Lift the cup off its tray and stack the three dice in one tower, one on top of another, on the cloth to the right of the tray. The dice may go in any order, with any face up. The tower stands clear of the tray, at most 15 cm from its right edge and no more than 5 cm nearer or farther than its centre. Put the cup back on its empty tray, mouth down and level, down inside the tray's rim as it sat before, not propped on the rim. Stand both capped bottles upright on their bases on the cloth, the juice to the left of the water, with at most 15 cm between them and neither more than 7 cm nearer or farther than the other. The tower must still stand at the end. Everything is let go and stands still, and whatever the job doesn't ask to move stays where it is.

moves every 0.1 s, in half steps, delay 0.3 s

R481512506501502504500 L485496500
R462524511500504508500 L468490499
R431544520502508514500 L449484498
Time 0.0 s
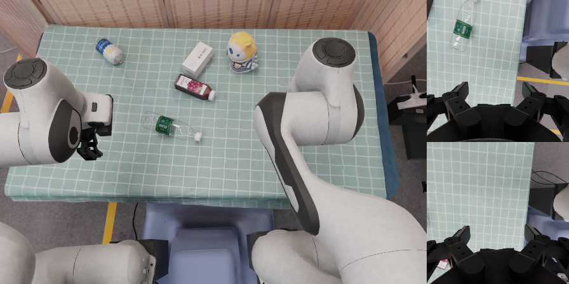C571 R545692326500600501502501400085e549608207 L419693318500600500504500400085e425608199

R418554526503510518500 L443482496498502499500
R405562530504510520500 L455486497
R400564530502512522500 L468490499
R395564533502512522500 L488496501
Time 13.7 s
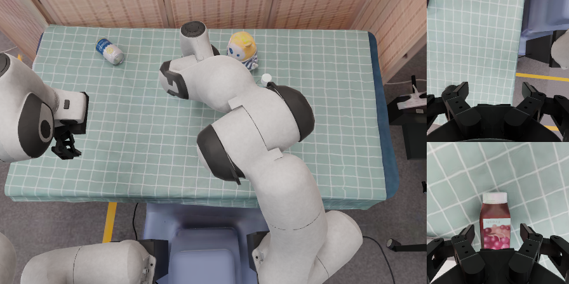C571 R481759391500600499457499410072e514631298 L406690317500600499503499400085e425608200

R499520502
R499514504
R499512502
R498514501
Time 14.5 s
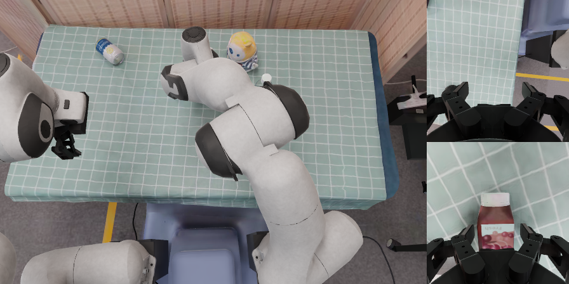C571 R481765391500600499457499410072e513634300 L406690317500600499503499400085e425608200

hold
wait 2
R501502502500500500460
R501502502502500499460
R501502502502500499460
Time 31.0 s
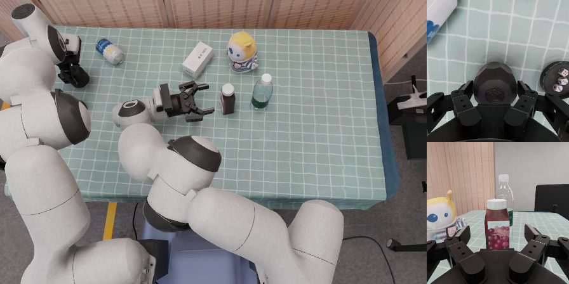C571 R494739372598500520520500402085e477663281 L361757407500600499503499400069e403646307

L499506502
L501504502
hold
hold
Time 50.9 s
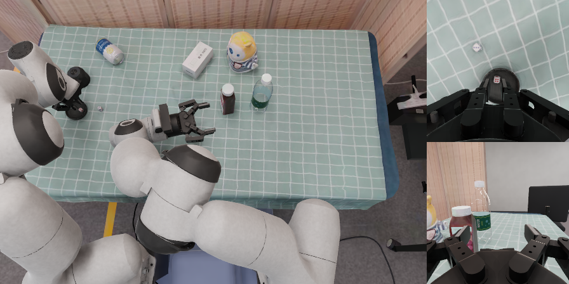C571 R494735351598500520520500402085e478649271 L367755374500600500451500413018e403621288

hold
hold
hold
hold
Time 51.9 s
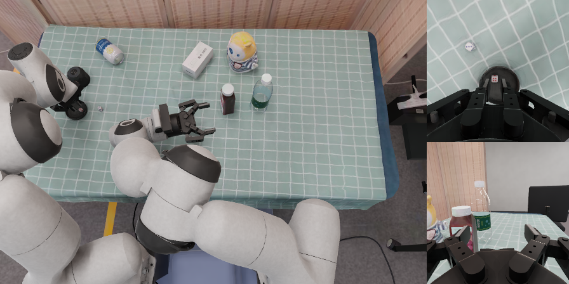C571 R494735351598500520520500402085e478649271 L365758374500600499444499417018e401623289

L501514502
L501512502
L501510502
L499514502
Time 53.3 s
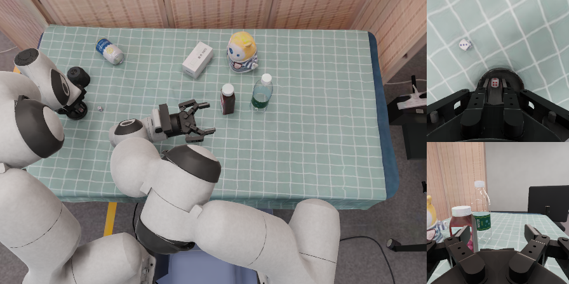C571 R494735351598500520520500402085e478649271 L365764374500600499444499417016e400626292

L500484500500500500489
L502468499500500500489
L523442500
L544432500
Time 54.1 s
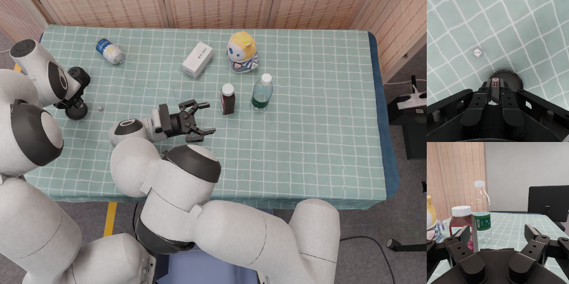C571 R494735351598500520520500402085e478649271 L371753375500600500444500417011e404620287

L511490501
L503498497
hold
hold
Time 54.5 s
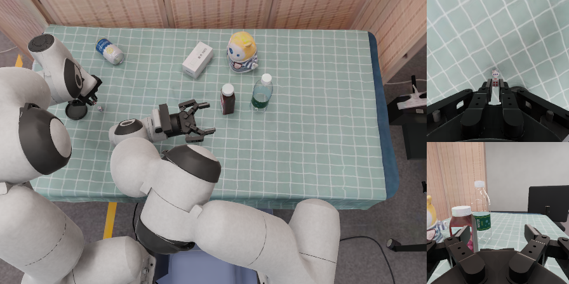C571 R494735351598500520520500402085e478649271 L384750375500600500444500417011e409617285

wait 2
L499516502
L499528502
L499532502
L499522502
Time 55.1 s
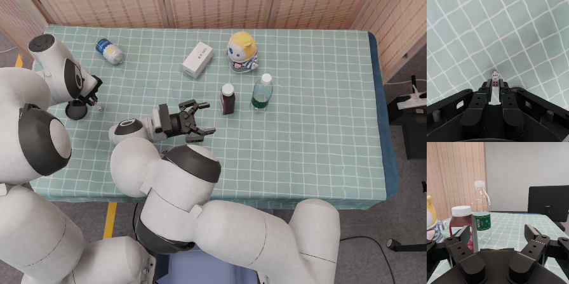C571 R494735351598500520520500402085e478649271 L384750375500600499444499417011e409617285

L501512502
L500514500
L500516500
L498512501
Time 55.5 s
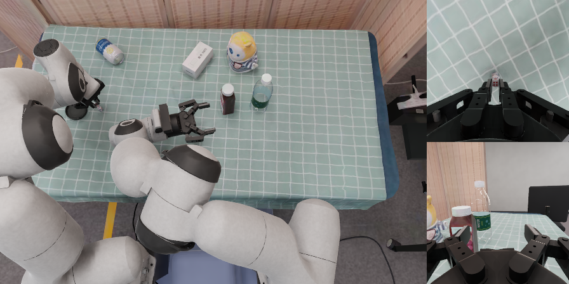C571 R494735351598500520520500402085e478649271 L384756375500600499444499417011e408619287

L499506502
L499506502
L498508501
L498508501
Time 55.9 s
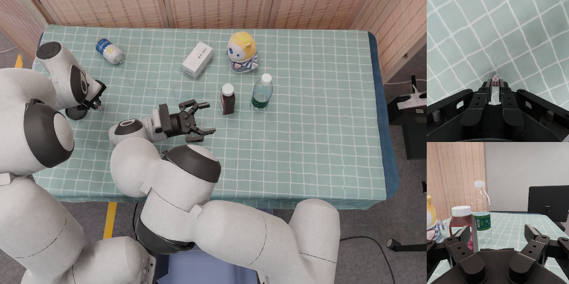C571 R494735351598500520520500402085e478649271 L384758375500600499444499417011e408620289

hold
hold
hold
hold
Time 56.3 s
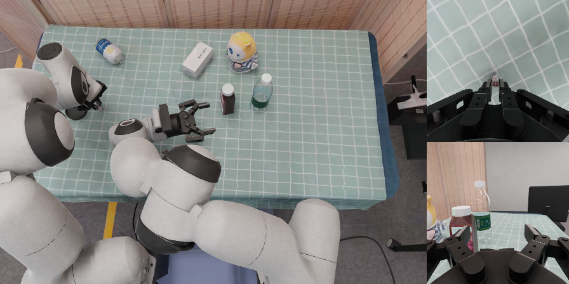C571 R494735351598500520520500402085e478649271 L384759375500600499444499417011e408621289

L500500500501500502540
L500500500501500502540
L500498500500500500540
L499498498500500500540
L499484498500500500540
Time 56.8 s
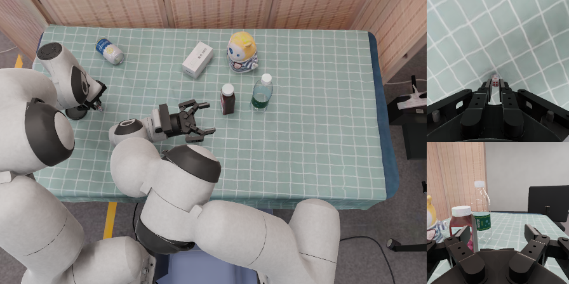C571 R494735351598500520520500402085e478649271 L384759375499600499444499417017e408621289

L502468499500502500540
L493446511500488500536
L482436524500474500527
L460450556500462500518
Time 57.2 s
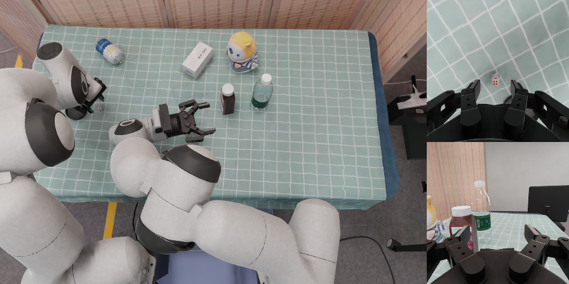C571 R494735351598500520520500402085e478649271 L384758375499600500444499417054e408620289

L446466579499456498509
L433492599498454499500
L432502601498456499500
L441502590498462501500
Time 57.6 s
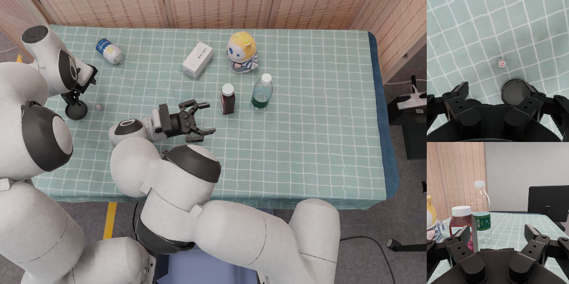C571 R494735351598500520520500402085e478649271 L378746383499600501463500407085e408620288

L450498577500468500500
L465494552500476500500
L476494538500482500500
L490496515498492499500
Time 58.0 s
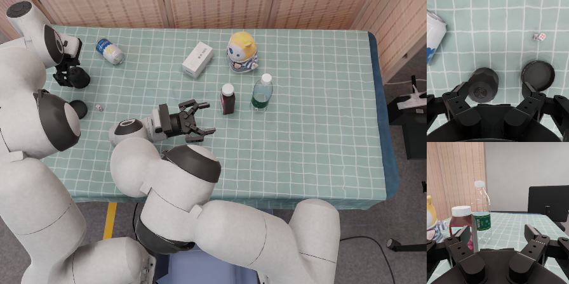C571 R494735351598500520520500402085e478649271 L365746401499600500493500400085e404633299

L497498505
hold
hold
hold
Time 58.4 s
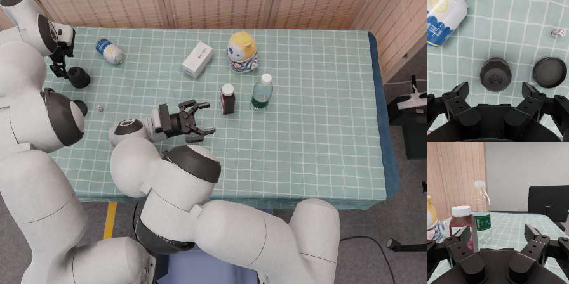C571 R494735351598500520520500402085e478649271 L361745408499600499503499400085e402640304

hold
L501522502
L501542502
L501540504
L501530504
L499518504
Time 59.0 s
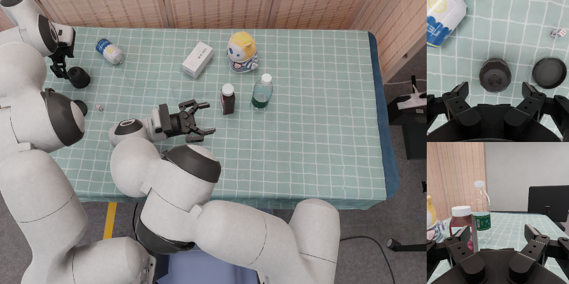C571 R494735351598500520520500402085e478649271 L361748408500600499503499400085e402641304

L499524502
L501528502
L501518502
L501512502
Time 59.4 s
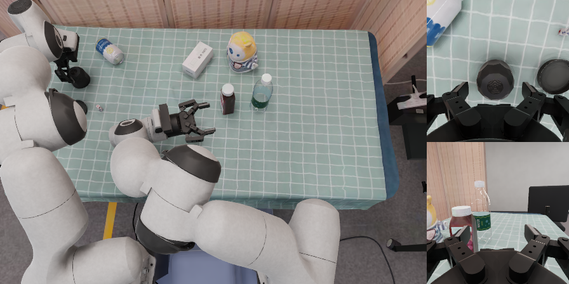C571 R494735351598500520520500402085e478649271 L361754408500600499503499400085e402644306

L501512502
L501516502
L501516502
L501512502
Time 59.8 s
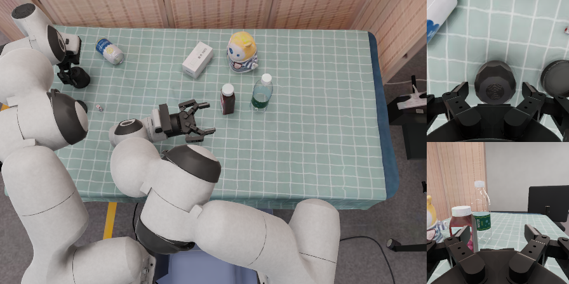C571 R494735351598500520520500402085e478649271 L361758408500600499503499400085e401646307

L501506502
hold
hold
hold
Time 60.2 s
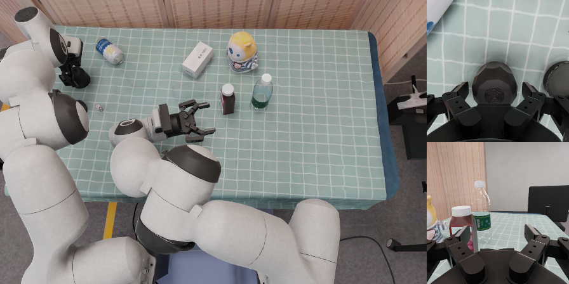C571 R494735351598500520520500402085e478649271 L361761408500600499503499400085e401647307

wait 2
L500500500500500500460
L501498502502500499460
L500498500502500499460
L500498500500500500460
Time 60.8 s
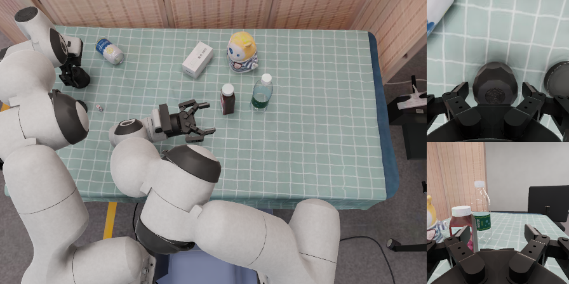C571 R494735351598500520520500402085e478649271 L361761408500600499503499400083e401648307

L499500498500500500460
L501498502501500502460
L500482500501500502460
L500466500
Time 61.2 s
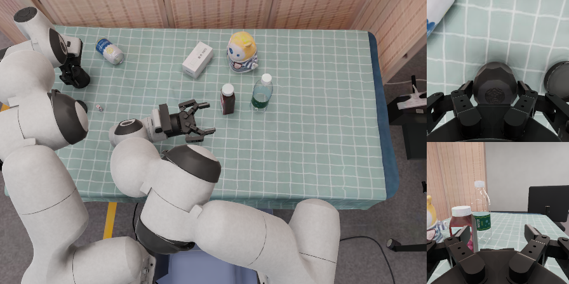C571 R494735351598500520520500402085e478649271 L361760408500600500503500400069e401647307

L501452468
L503452439
L506462394
L504468374
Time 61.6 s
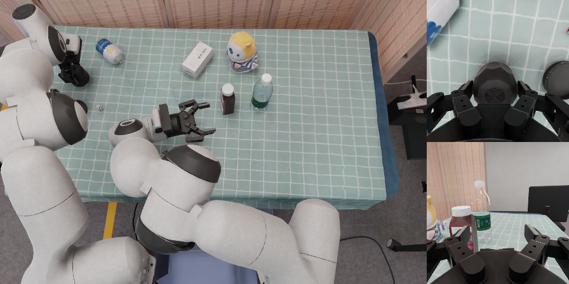C571 R494735351598500520520500402085e478649271 L361756408500600500503500400069e401644305

L499492377
L495510397
L495520435
L501514456
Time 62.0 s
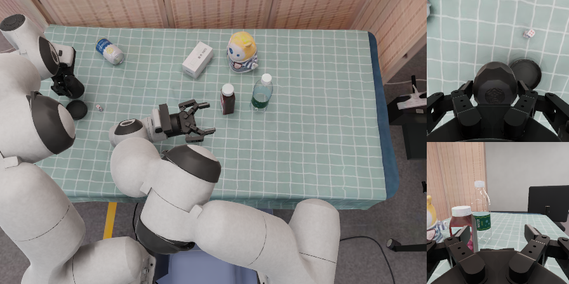C571 R494735351598500520520500402085e478649271 L362748387500600499503499400069e404627295

L503500482
L500498494
hold
hold
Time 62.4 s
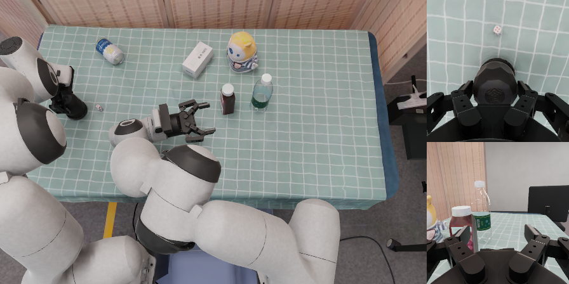C571 R494735351598500520520500402085e478649271 L362751374500600500503500400069e404621288

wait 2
L498504501500500487490
L498510501501500475490
L496514501501498468490
L494514502501500475490
L506510505500500485490
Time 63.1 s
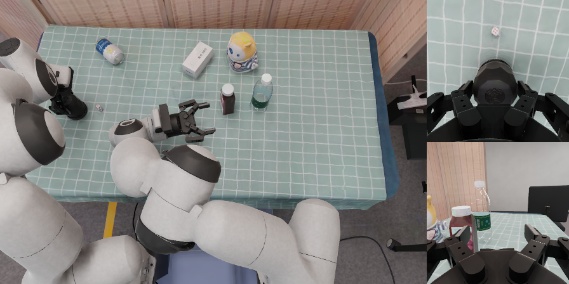C571 R494735351598500520520500402085e478649271 L362752374505600500503500400069e403621288

L508508506
L501506502
L496504501501500502490
L490502501501500504490
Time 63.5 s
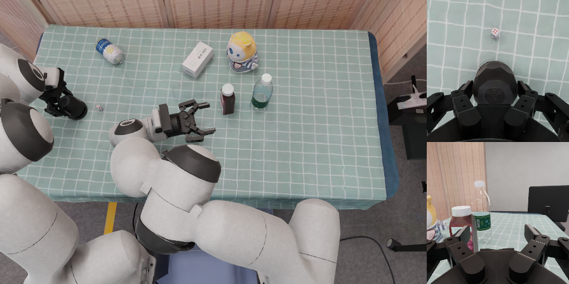C571 R494735351598500520520500402085e478649271 L361755374519598500503500400069e397624289

L492502500500500506490
L498504499500500513490
L504506499499500517490
L508506498499500517490
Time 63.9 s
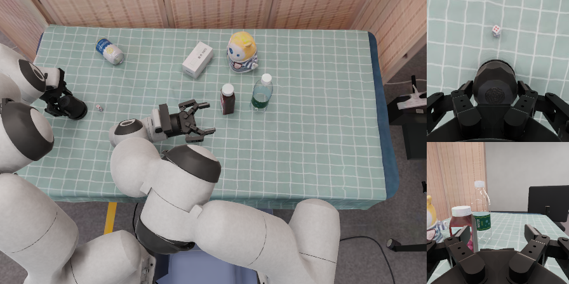C571 R494735351598500520520500402085e478649271 L360755374517599500503500400069e397625289

L505504496499500517490
L501506498500498515490
L505508496500498513490
L504506499
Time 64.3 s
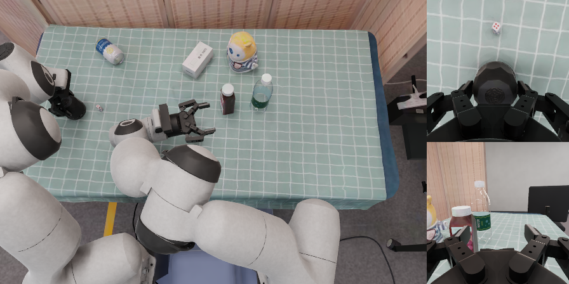C571 R494735351598500520520500402085e478649271 L360757374506600500503500400069e401624290

L498504499
L498504499
hold
hold
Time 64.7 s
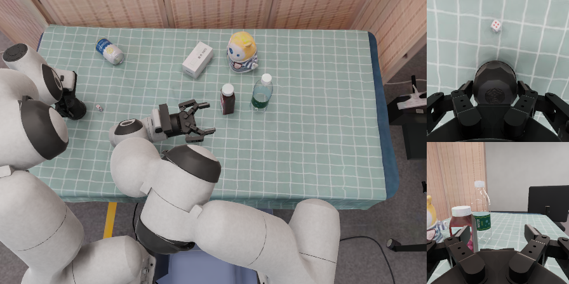C571 R494735351598500520520500402085e478649271 L361758374499600500503500400069e403624291

hold
hold
L500498500499500498516
L500498500499500498516
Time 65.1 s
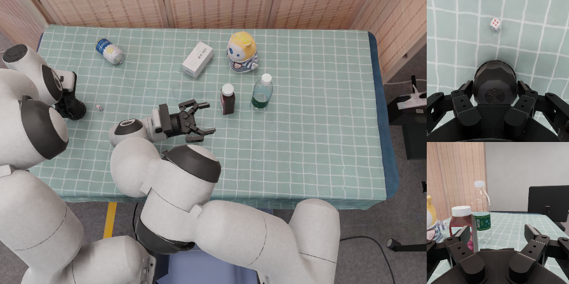C571 R494735351598500520520500402085e478649271 L361759374499600500503500400069e403624291

L500498500500500500516
L500498500500500500510
L502478499
L499456498
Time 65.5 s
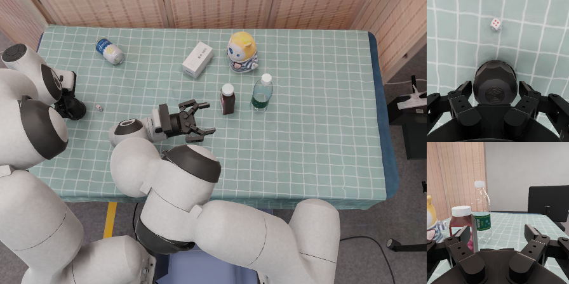C571 R494735351598500520520500402085e478649271 L360758374500600500503500400080e403624291

L499422496
L498408494
L501410496
L501418498
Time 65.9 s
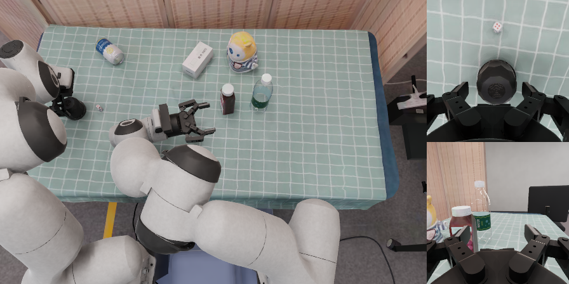C571 R494735351598500520520500402085e478649271 L361752374500600500503500400085e404621288

L499458498
L498488499
L499510498
L500506500
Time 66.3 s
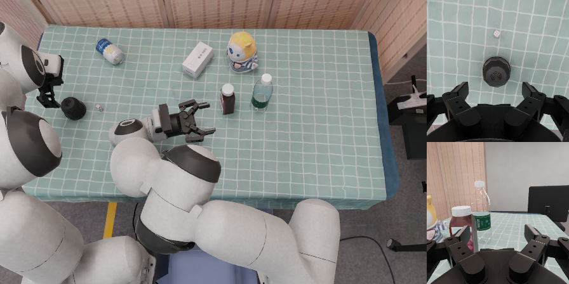C571 R494735351598500520520500402085e478649271 L361735374500600500503500400085e406615281

hold
L498496499
hold
hold
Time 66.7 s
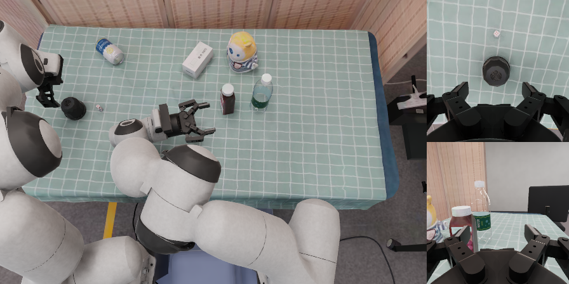C571 R494735351598500520520500402085e478649271 L361735374500600500503500400085e407614281

hold
hold
hold
hold
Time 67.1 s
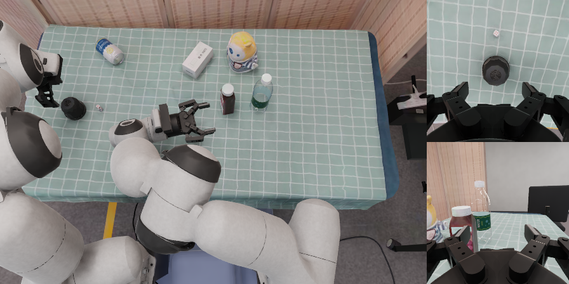C571 R494735351598500520520500402085e478649271 L361735374500600499503499400085e407614280

hold
hold
hold
hold
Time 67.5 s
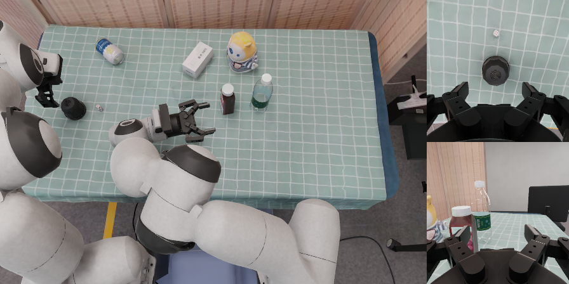C571 R494735351598500520520500402085e478649271 L361735374500600499503499400085e407614280

hold
hold
hold
hold
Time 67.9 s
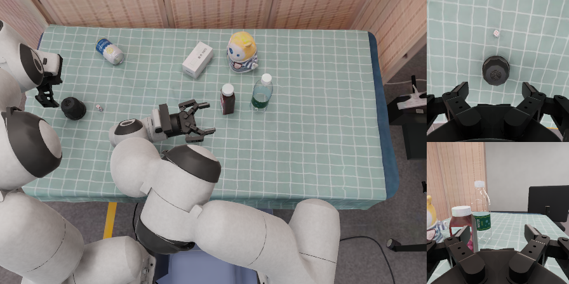C571 R494735351598500520520500402085e478649271 L361735374500600499503499400085e407614280

hold
hold
hold
hold
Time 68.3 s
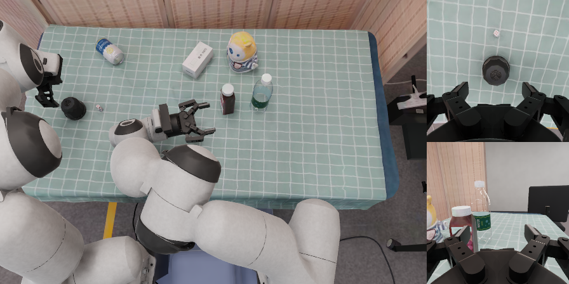C571 R494735351598500520520500402085e478649271 L361735374500600499503499400085e407614280

done
